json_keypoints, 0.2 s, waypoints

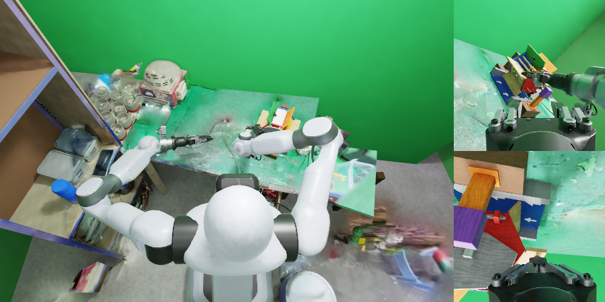R 640 -169 122, 76 -34 -55, 31 94 -15, 0. L 532 90 171, 22 -97 -14, -67 -25 70, 49. Camera -128 30 1247, 48 -2 -88, -2 -100 1
{"right": {"points": [548.6, -128.4, 188.5, 637.3, -178.1, 123.9, 643.4, -159.3, 121.0]}, "left": {"points": [505.9, 205.8, 188.0, 509.0, 81.2, 195.1, 555.1, 98.6, 146.8]}}

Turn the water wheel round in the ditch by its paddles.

{"right": {"points": [542.6, -130.0, 165.0, 631.0, -180.0, 100.3, 637.1, -161.2, 97.3]}, "left": {"points": [506.2, 206.1, 187.6, 508.9, 81.3, 195.2, 555.5, 99.0, 146.2]}}
